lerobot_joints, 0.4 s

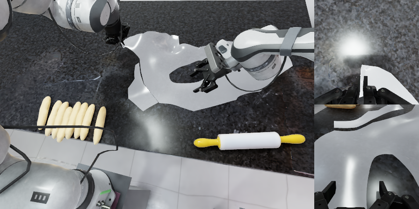R joints 145 -67 -125 -109 -4 143 -105, 517 23 20, -27 72 -64, 94 35 0, 80. L joints 7 22 -1 -120 8 152 -50, 626 381 109, 17 8 -98, 74 -67 8, 9. Camera 78 -15 717, 39 22 -89, 24 -96 -13
{"right_j1.pos": 145.0, "right_j2.pos": -66.9, "right_j3.pos": -125.0, "right_j4.pos": -109.5, "right_j5.pos": -3.5, "right_j6.pos": 142.5, "right_j7.pos": -105.1, "right_grip.pos": 91, "left_j1.pos": 6.9, "left_j2.pos": 22.3, "left_j3.pos": -0.9, "left_j4.pos": -120.1, "left_j5.pos": 7.8, "left_j6.pos": 152.4, "left_j7.pos": -49.5, "left_grip.pos": 10}

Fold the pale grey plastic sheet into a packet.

{"right_j1.pos": 144.5, "right_j2.pos": -67.2, "right_j3.pos": -124.7, "right_j4.pos": -109.6, "right_j5.pos": -4.5, "right_j6.pos": 142.4, "right_j7.pos": -104.5, "right_grip.pos": 91, "left_j1.pos": 3.6, "left_j2.pos": 13.9, "left_j3.pos": 0.7, "left_j4.pos": -126.8, "left_j5.pos": 14.3, "left_j6.pos": 159.2, "left_j7.pos": -51.4, "left_grip.pos": 0}
